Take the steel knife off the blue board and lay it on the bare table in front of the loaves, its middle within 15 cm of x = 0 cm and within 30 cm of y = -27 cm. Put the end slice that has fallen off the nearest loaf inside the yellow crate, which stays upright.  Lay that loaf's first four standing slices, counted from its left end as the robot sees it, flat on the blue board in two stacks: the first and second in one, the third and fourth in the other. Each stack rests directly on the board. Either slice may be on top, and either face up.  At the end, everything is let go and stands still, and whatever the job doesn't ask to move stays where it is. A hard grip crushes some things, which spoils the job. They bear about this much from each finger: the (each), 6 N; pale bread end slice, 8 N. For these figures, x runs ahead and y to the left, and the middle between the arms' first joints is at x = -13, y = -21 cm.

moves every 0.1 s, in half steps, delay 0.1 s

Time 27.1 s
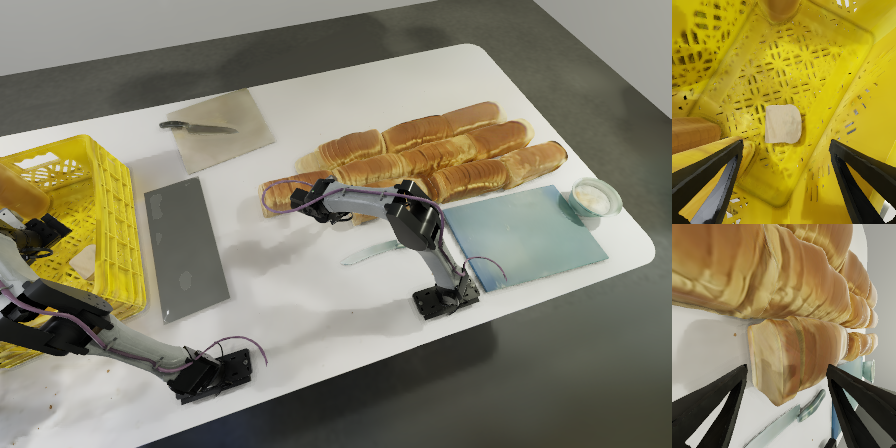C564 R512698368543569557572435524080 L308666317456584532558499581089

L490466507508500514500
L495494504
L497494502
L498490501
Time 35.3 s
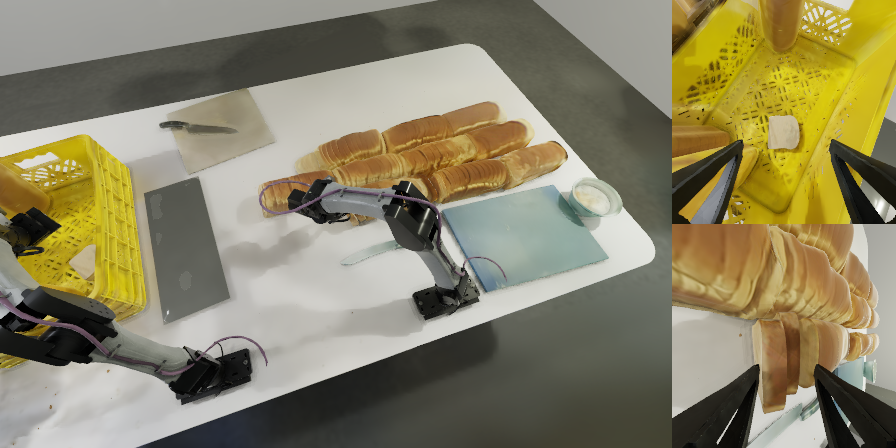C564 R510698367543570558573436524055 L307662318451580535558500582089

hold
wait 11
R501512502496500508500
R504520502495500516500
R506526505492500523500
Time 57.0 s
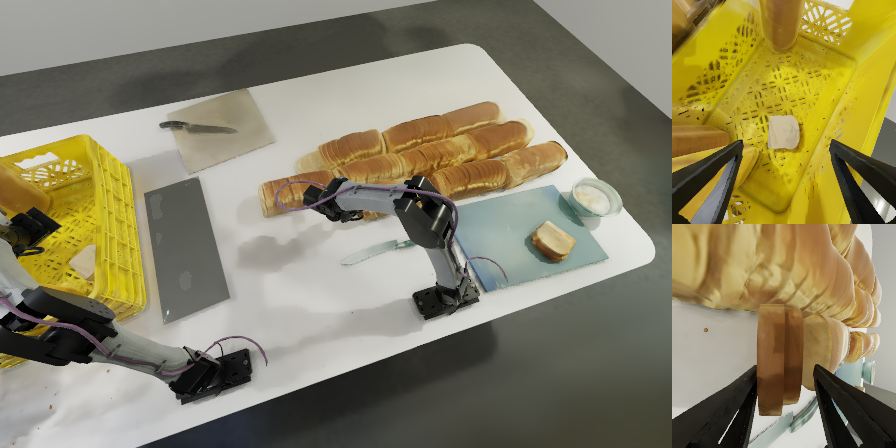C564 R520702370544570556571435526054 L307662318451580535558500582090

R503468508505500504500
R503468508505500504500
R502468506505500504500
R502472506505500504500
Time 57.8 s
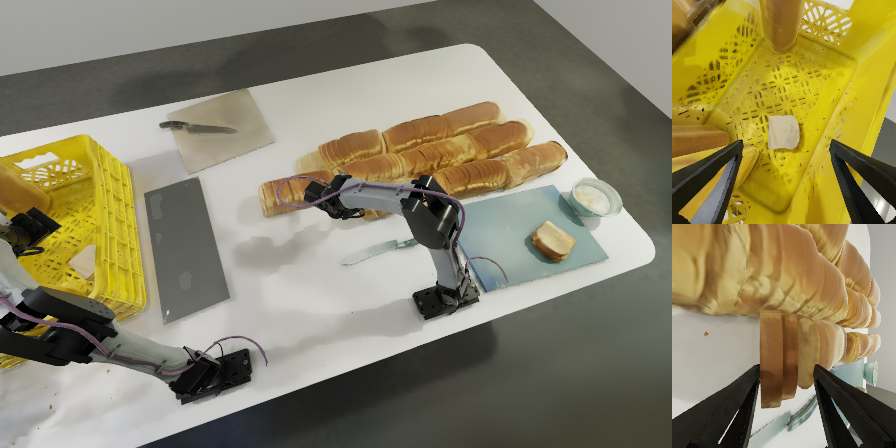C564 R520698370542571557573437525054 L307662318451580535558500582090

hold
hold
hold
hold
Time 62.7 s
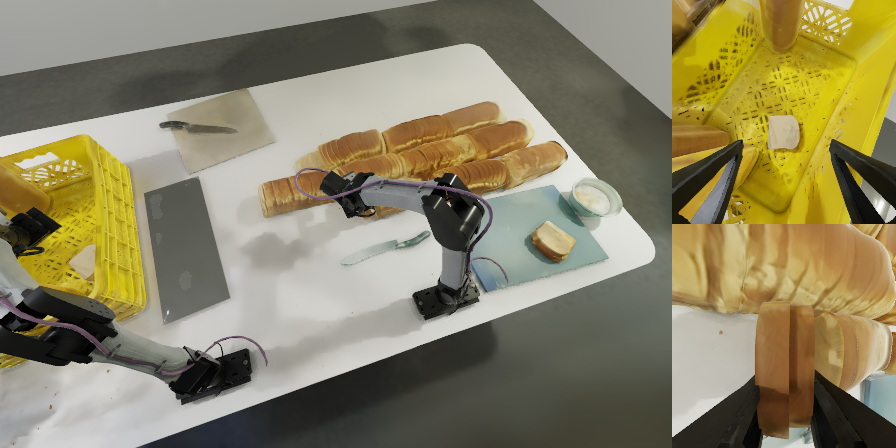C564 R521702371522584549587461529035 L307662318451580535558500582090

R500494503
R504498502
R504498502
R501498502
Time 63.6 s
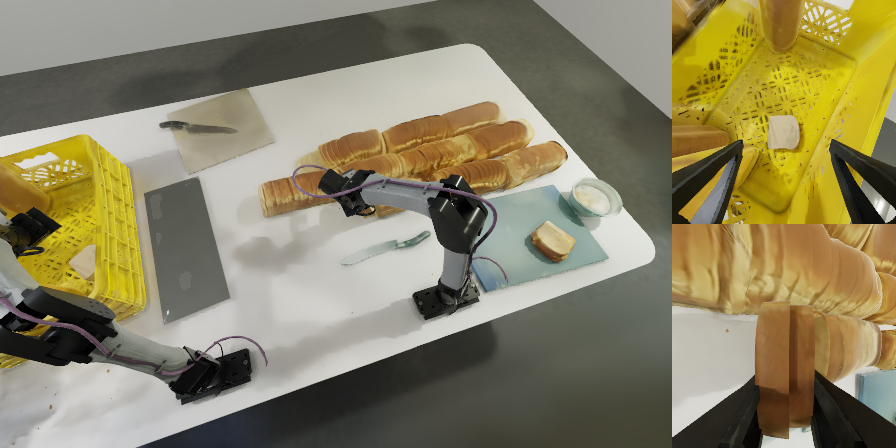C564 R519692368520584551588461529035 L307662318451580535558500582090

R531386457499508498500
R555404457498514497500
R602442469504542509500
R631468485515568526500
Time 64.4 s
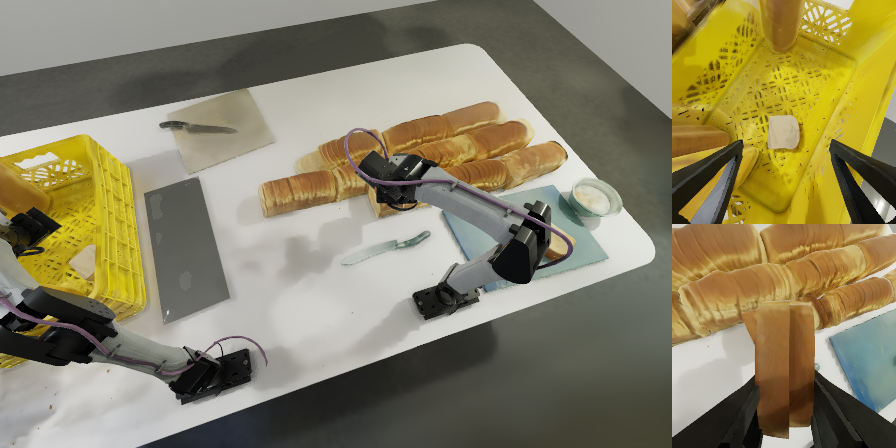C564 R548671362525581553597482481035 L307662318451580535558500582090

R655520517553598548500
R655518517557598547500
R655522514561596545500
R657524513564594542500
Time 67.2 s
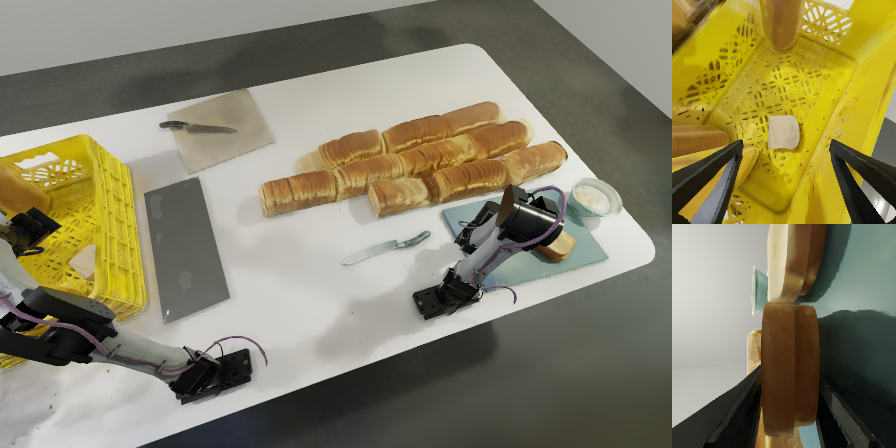C564 R646705355586534539476593471046 L307662318451580535558500582090

R476516478488494511505
R469524468486494511500
R462532456482494513500
R457534452481494514500
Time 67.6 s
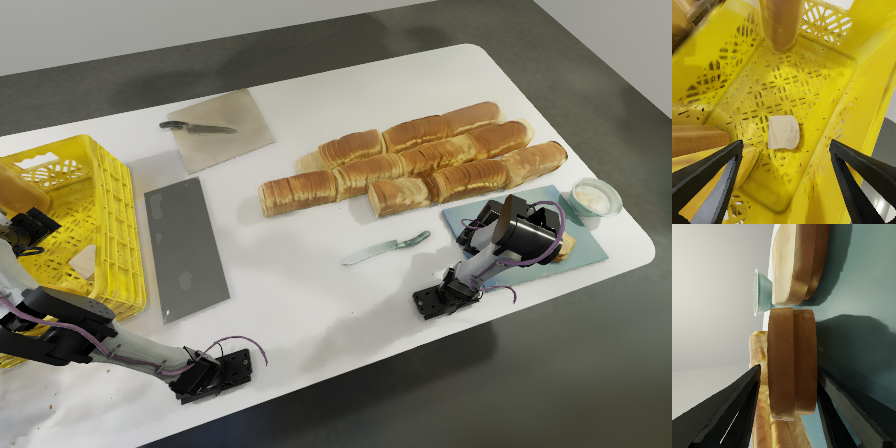C564 R643703352585537538474591469052 L307662318451580535558500582090

R462518456476494518500
R465510459471496521500
R470498463465496523500
R472496469462496526500
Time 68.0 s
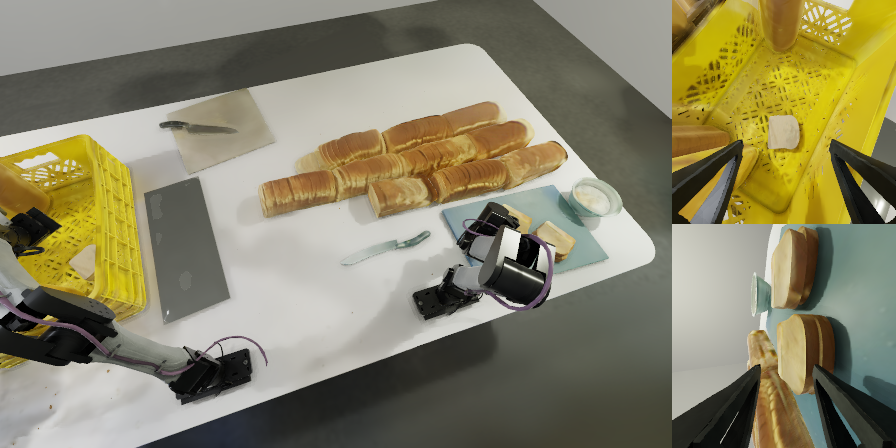C564 R640698348584540538471590468052 L307662318451580535558500582090

R473498467457496527500
R472500466457494527500
R472498466457494527500
R472490469462494526500
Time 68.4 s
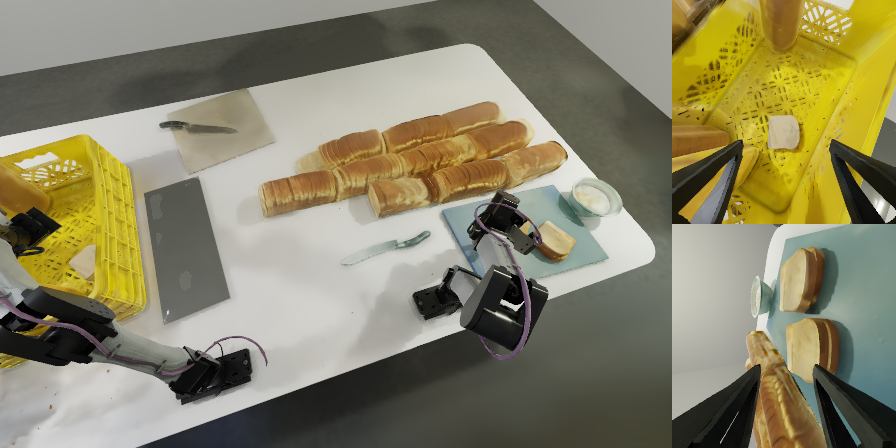C564 R638687345580550532465584458052 L307662318451580535558500582090

R478506477469494523500
R480524483476494518500
R483540488481494514500
R488534497487494512500
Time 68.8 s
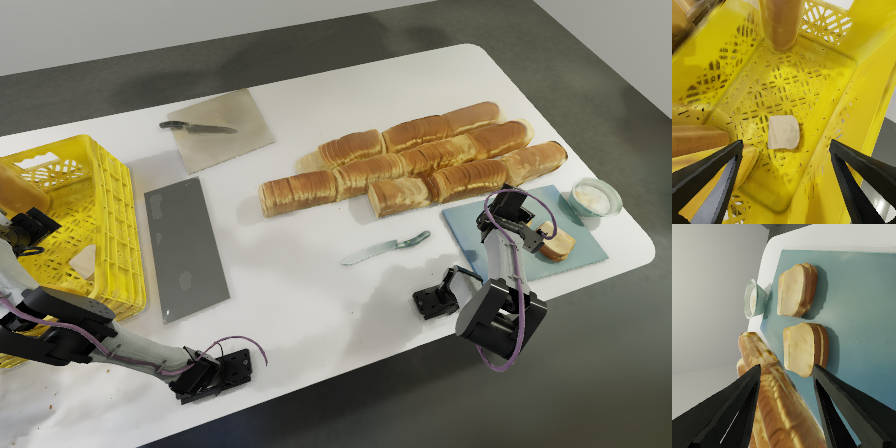C564 R637685342577558527460577450052 L307662318451580535558500582090

R492524503492494509500
R492520506495494506500
R495514506496494505500
R496510505
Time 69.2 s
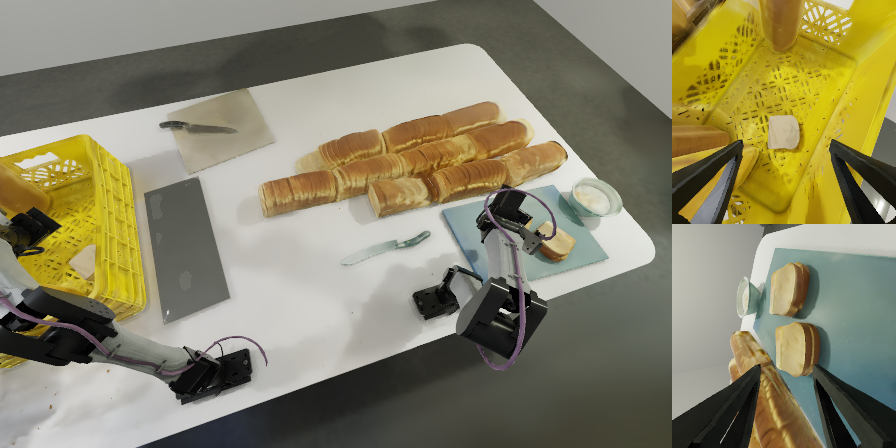C564 R636687342575561526458574448052 L307662318451580535558500582090

R498508504
hold
hold
hold
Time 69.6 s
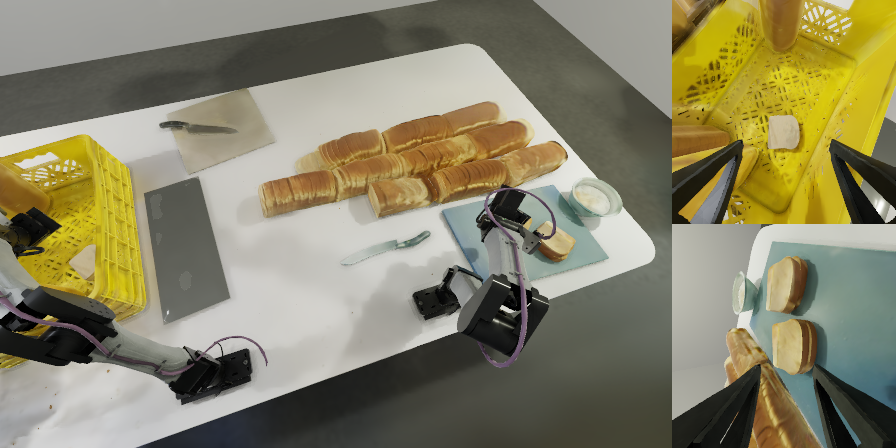C564 R635688342574562527458573446052 L307662318451580535558500582090

hold
hold
hold
hold
hold
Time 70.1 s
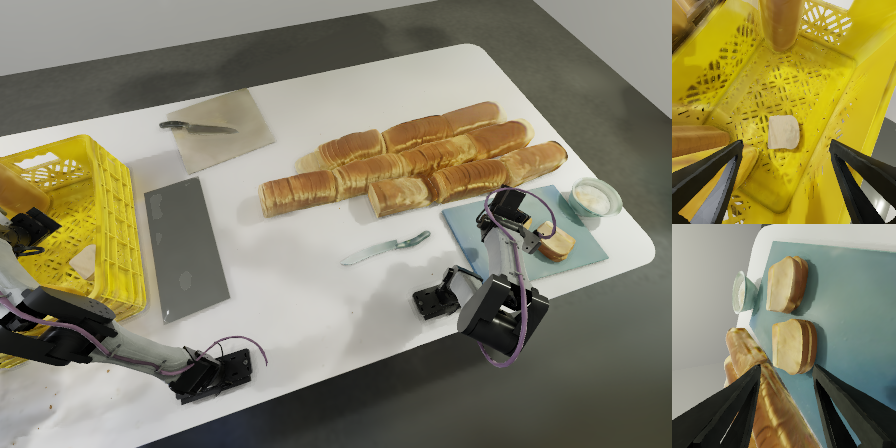C564 R635688342574562527458573446052 L307662318451580535558500582090

hold
hold
hold
hold
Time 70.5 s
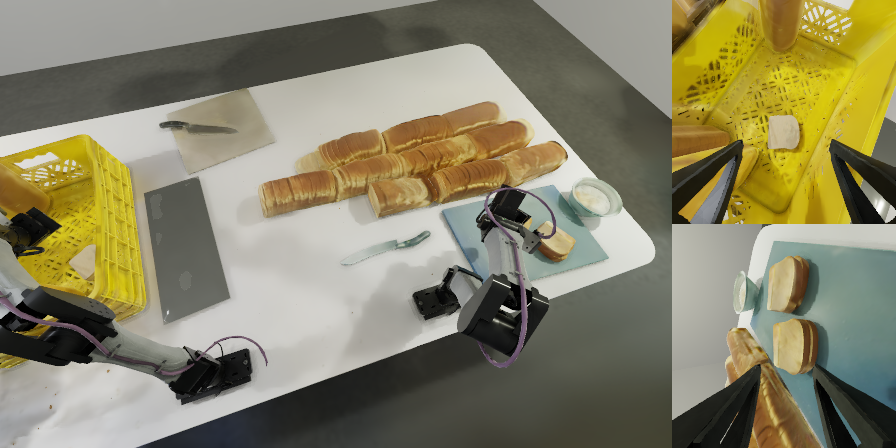C564 R635688343574562527458574446052 L307662318451580535558500582090

hold
hold
hold
hold
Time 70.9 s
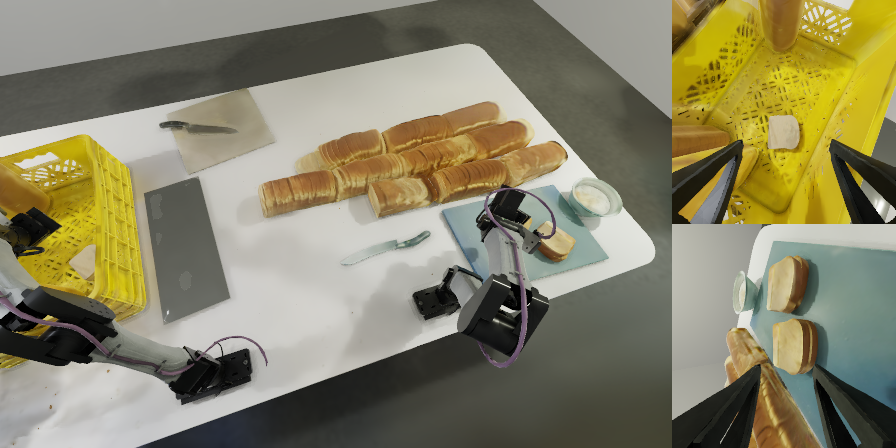C564 R635688343574562527458573446052 L307662318451580535558500582090

done
